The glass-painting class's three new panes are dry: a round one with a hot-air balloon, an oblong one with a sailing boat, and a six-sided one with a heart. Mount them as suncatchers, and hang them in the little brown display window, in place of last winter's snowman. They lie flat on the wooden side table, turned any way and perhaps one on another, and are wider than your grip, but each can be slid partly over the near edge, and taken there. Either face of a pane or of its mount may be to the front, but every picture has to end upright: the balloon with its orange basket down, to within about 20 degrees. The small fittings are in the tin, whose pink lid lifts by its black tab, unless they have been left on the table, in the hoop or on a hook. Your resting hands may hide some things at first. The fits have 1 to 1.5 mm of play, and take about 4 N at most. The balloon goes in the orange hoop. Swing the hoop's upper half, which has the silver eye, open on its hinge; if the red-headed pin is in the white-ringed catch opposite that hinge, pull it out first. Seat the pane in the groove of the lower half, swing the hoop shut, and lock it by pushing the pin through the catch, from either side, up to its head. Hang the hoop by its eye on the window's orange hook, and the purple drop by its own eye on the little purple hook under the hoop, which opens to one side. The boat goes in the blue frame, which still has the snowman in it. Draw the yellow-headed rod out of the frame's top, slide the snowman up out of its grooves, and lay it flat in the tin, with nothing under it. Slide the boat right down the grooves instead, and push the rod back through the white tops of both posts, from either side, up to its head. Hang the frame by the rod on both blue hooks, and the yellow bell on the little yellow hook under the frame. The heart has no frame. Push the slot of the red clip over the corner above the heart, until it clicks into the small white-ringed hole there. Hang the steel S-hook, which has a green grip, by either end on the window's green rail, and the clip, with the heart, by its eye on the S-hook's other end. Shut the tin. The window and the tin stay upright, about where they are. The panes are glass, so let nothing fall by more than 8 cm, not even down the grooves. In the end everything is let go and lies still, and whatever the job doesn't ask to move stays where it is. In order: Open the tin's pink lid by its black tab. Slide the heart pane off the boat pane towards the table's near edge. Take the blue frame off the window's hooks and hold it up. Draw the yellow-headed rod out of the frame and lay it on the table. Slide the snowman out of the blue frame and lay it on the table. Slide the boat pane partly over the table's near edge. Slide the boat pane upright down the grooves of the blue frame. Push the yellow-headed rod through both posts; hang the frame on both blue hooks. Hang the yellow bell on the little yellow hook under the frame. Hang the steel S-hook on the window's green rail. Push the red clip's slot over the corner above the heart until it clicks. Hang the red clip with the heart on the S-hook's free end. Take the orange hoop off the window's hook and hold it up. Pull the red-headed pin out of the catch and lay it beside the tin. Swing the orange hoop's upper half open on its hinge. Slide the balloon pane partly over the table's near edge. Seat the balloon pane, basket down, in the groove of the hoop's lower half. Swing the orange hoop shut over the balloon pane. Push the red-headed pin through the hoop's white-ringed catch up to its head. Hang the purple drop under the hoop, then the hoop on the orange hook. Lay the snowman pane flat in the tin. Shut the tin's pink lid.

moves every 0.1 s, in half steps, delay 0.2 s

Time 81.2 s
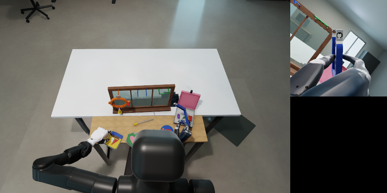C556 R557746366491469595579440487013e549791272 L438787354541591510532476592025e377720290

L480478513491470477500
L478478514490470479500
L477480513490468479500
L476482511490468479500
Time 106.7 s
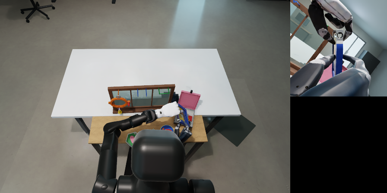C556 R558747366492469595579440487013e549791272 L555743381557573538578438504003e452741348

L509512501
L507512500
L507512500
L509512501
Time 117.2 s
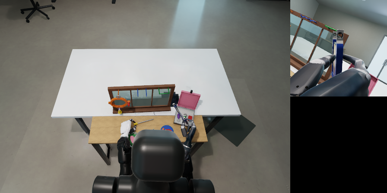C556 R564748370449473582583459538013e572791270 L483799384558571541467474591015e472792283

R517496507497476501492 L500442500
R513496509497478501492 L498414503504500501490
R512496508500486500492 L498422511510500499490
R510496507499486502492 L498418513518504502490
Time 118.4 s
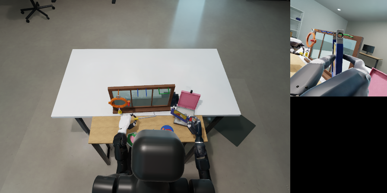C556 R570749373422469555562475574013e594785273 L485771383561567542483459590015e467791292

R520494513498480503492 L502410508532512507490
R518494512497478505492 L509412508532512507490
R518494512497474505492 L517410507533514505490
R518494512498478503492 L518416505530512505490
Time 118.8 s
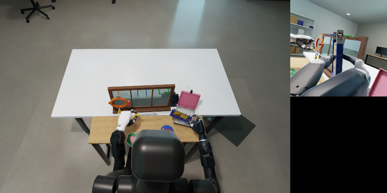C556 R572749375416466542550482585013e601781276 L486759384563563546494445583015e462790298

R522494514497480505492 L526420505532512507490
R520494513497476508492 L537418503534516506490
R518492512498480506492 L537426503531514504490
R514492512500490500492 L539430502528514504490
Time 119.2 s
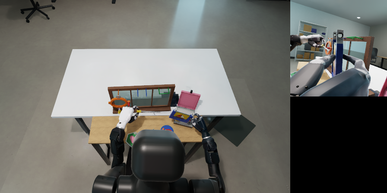C556 R575749376412462528535487593013e605778280 L492747385565557550505432573015e460787304

R507492507 L545432501528514504490
R502494504 L545434501528514504490
R502496501 L527450499521508502490e486484529
L522456500517506499490e481486526
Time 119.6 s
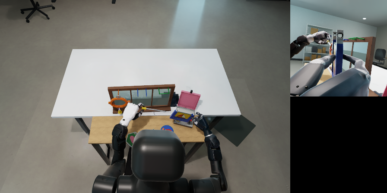C556 R577749377411462524531488594013e608776283 L500738386568552551514422561015e459785310

L519458501518506502490
L520458499518506502490
L518460498516506501490
L516464498514504500490
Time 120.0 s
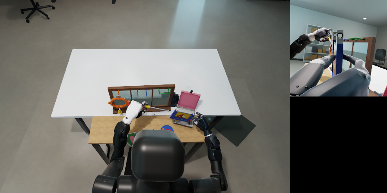C556 R577748377411462524531487594013e608775283 L504734387570550552518418555015e457783313

L511466498513504499490e482488519
L509466497513504499490e480488520
L508470498512502501490
L510468499510502499490
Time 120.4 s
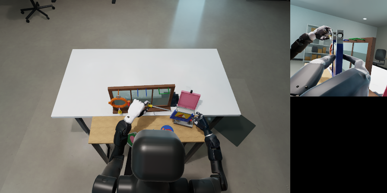C556 R577748377410462524531487594013e608775283 L507731386571548552521416550015e456781316

L508470498511502498490
L501472498509500497490e489490512
L499478497507500497490e486492510
L497480498506500499490
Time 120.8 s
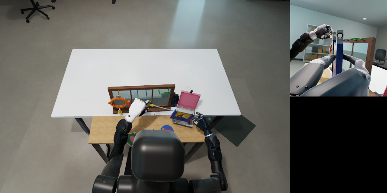C556 R577748377410462524531487594013e608775283 L509730387572547552522415548015e455780317

L498478496507500497490
L498476496507500497490
L499482497
L498490499
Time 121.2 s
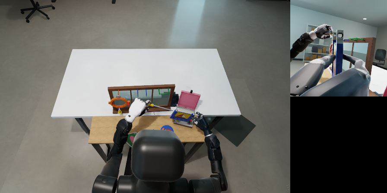C556 R577748377410462524531487594013e608775283 L509729387572546552522414546015e453780318

L497496501
hold
hold
hold
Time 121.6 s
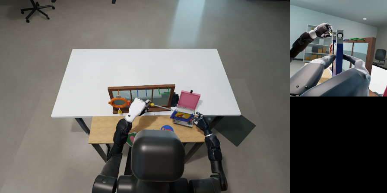C556 R577748377410462524531487594013e608775283 L509728387572545553521413545015e454779318

L505502503499500497490
L507506507499500494490
L509512508499500494490
L508512506
L511512505498500496490
L512514508
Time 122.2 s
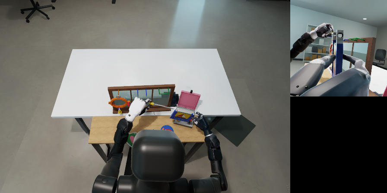C556 R577748377410462524531487594013e608775283 L509727388574542553518412545015e455780318

L513518506496502495490e497504493
L509514504e491502496
L503512502
L499508502
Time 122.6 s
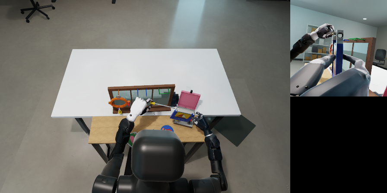C556 R577748377410462524531487594013e608775283 L512728389575540552515412545015e456780318

L500506500
L502506501
L502506501
L500504500
hold
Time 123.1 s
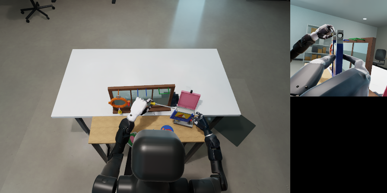C556 R577748377410462524531487594013e608775283 L512729389575540552515412546015e455780318

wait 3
L503508499
L503512499
L503510499501500498490
L501506498
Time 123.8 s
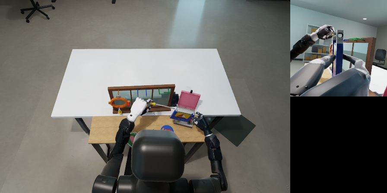C556 R577748377410462524531487594013e608775283 L512730389575541552515413546015e455780317

hold
hold
hold
hold
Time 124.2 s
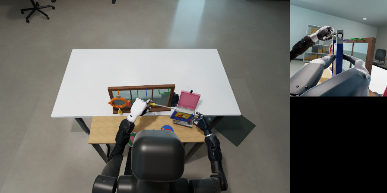C556 R577748377410462524531487594013e608775283 L511731389576540552514413546015e455781316

hold
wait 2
L506500499
L513500499
L514500497
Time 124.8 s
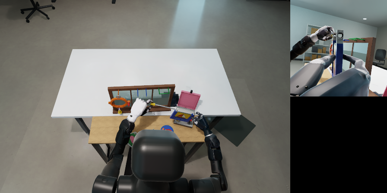C556 R577748377410462524531487594013e608775283 L512731389575540552515412546015e455781316

L514500497
L513500499
L513500499
L513502499
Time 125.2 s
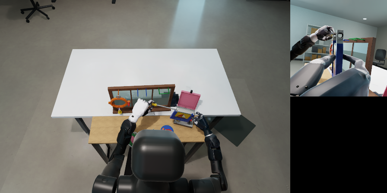C556 R577748377411462524531487594013e608775283 L515731388575540552515412545015e457781316

L516502498e501498503
L514502497e499498502
L514502497
L514502497
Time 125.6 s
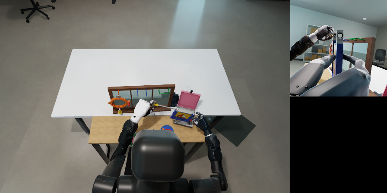C556 R577748377411462524531487594013e608775283 L517732388576539552514412546015e458781316

L514502497
L517502497
L518502498
L517502497
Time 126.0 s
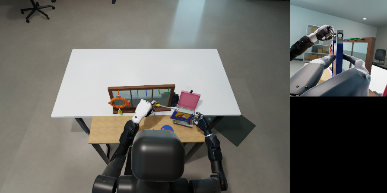C556 R577748377411462524531487594013e608775283 L519732388575540553514412545015e459781315

L517502497
L517502497
L516502498
L517502497
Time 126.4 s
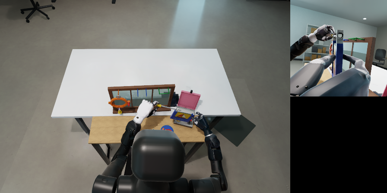C556 R577748377411462524531487594013e608775283 L522732387575540552515412545015e461781315

L517500497
L516500498
L516502498
L516502498
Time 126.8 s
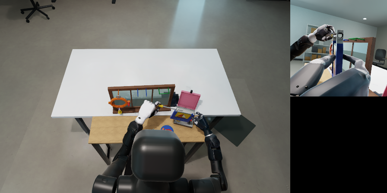C556 R577748377411462524531487594013e608775283 L525733387575540552515412546015e463781315

L514502497
L514500497e497496505
L517500497e496496507
L514500497
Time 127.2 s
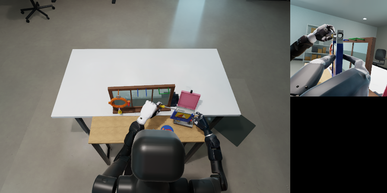C556 R577748377411462524531487594013e608775283 L527733386576540552514412546015e464781315

L514500497
L517502497
L516502498
L517502497
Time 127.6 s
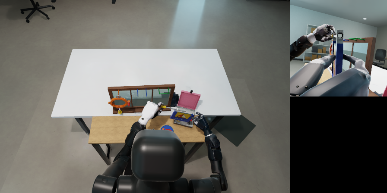C556 R577748377410462524531487594013e608775283 L529734386575540552514412546015e465781315

L518502498
L517500497e497494508
L516500498e496494509
L517500497
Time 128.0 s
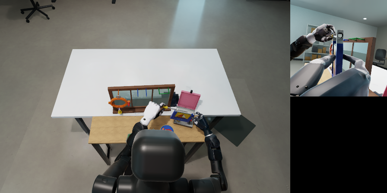C556 R577748377410462524531487594013e608775283 L532734385575540552514413546015e466781315

L514500497
L514500497
L517500497
L517500497
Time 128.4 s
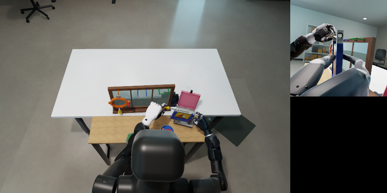C556 R577748377410462524531487594013e608775283 L534734385575540552514412546015e467781315

L517500497
L518500498
L517500497
L511498498
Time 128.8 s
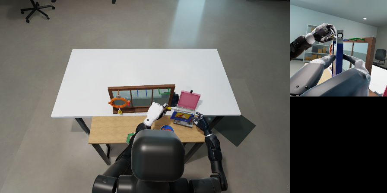C556 R577748377410462524531487594013e608775283 L537735384575540552515412546015e468781315

L506498499
hold
hold
hold
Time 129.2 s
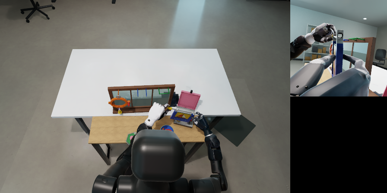C556 R577748377410462524531487594013e608775283 L538735384575540552515413546015e470781315

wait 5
L504500501
L510500499498502499490
L511500498
L513500499
L514502497499502497490
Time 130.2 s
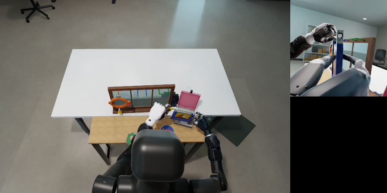C556 R577748377410462524531487594013e608775283 L540735384576540551515413547015e470780315

L513500499
L513500499
L516502498501500498490
L514502497
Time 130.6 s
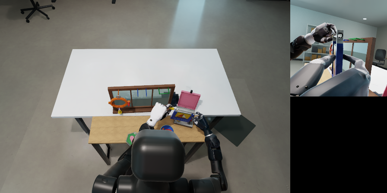C556 R577748377411462524531487594013e608775283 L542735384577539551514413547015e472780315

L515504496499502497490e498498503
L515506496e498498503
L514504497
L506502499
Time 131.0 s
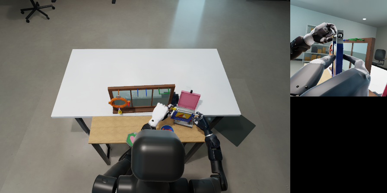C556 R577748377411462524531487594013e608775283 L545736384577538551512412547015e473780315

hold
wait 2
L501502498500500500523
L501502498500500500523
L500502500500500500514
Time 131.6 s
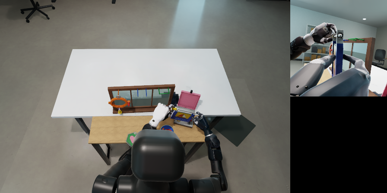C556 R577748377411462524531487594013e608775283 L546736384578538551513412546016e473780315

hold
hold
hold
hold
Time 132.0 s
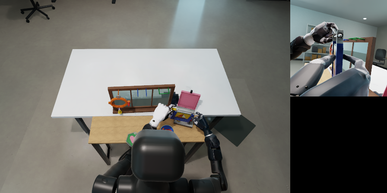C556 R577748377411462524531487594013e608775283 L546736383578538550513412546027e472780315

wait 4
L474494488501500503500
L447486475504500505500
L429484470506500506500
L449496483
L451516498507498514500
L443532506514498526500
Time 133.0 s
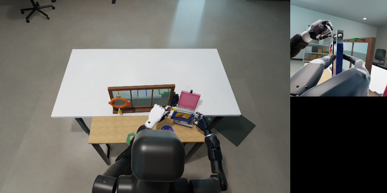C556 R577748377411462524531487594013e608775283 L536732379577538552515411543027e465781315

L447532508513498523500
L443536513514496526500e433500499
L439538512517498528500
L449530512514496522500
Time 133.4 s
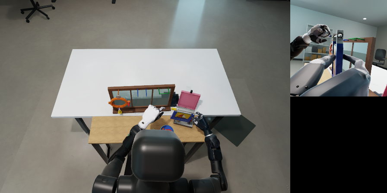C556 R577748377411462524531487594013e608775283 L528737380571544555528411535027e453781315

R471496507 L444532516513494523500
R441492516498496499492 L445536511516498527500
R442488515 L449534512515498524500
R441484516500494500492 L446536512515496524500
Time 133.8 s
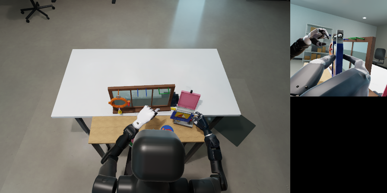C556 R573748378410464524530488595013e607776284 L517742382563548562542413525027e442780315

R436482520498496499492 L442538512517498528500
R441484516 L449534512513498523500e421468503
R438482517502494501492 L445536514512496525500e418462504
R435482522500496500492 L443540513516498530500
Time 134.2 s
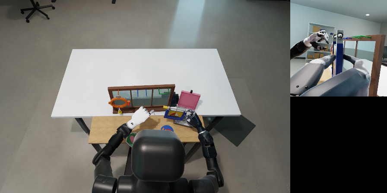C556 R561747381408466521526490596013e603777289 L507748384554550568554418517027e430776315

R441484516 L451528513515498524500
R438480514500494500492 L449532512515498524500
R433482518500494500492 L446536510517498528500e436458496
R441484516 L451534508513498523500e439456498
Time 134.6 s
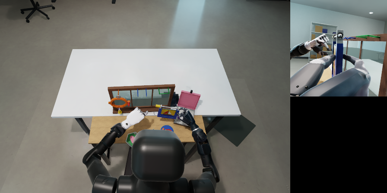C556 R551745384408467520524491597013e598778295 L498753386545550574567426509027e417770314

R438480517499496502492 L446534512514496526500
R433482521497496501492e477490542 L442532515519496529500
R438482514500494500492e485488538 L453528510513498523500
R441476516503494499492 L449532512513498523505
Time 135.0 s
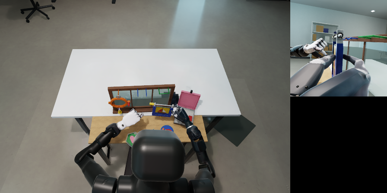C556 R539745387407469518521494598013e594777301 L488759388536548580578438502027e408764313

R440476525500498500492 L445536511517498528505e459464492
R442484519 L451534508513498523500e464466496
R434482516500494500492 L446534510512498525500
R432484520500494500492e475480546 L443530513518498527500
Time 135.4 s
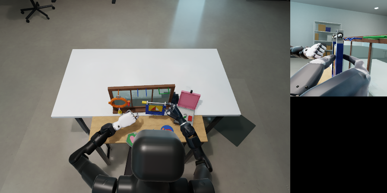C556 R528742390406470515517494598013e590776307 L478765390528545585587451498029e402760311

R440484518e484478542 L452528511514498522500
R445476518500496500492 L449530512514496522500
R442472526500498500492 L445534511516496527500
R442482519 L451532508512498522500
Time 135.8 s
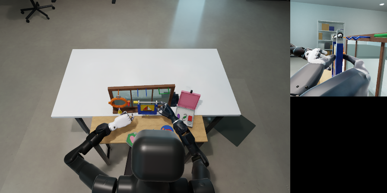C556 R517741393405471512514495599013e585773314 L470769392521537590594466492029e398756309

R461486508 L450530507513498520500
R486490503e507484514 L451532508514498522500
R498498503e518484512 L451534508512496522500
R505496503 L471520505506498513500
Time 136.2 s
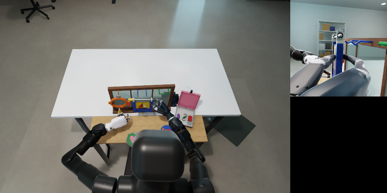C556 R509739395405470511512497599013e581771318 L460774394514530594598482491029e396754308

R515492510 L477516502505498511500
R505496503 L476514503509500511500
L474518502507500512500
Re516486508 L477516502503498509500
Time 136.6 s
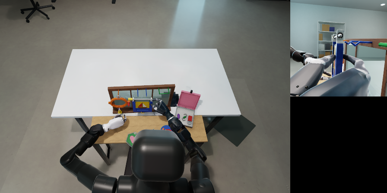C556 R510739395405471511512496599013e583770319 L455777395511526596599491491029e395753307

Re518486509 L483512501504498508500
R507496504 L484510502506500506500
R507496504 L486512500503500507500
R497504498 L484512502503498507500
